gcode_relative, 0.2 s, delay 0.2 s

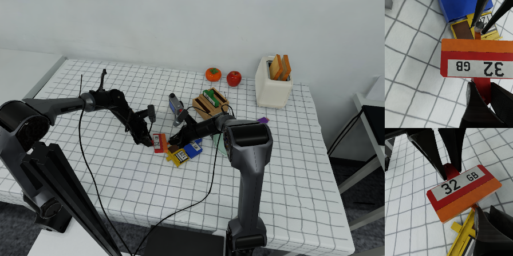R 317 -22 66, -6 79 -61, 94 -17 -31, 11. L 289 66 79, -7 -43 -90, -90 -35 24, 20. Camera -158 -172 766, 61 9 -78, 16 -99 1

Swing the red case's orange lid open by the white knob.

T1 G91 G1 X-8.3 Y-10.3 Z-0.1 A0.0 B0.1 C-1.4 S0.0
T2 G91 G1 X-0.7 Y-0.1 Z0.5 A0.0 B-0.1 C-0.1 S0.0
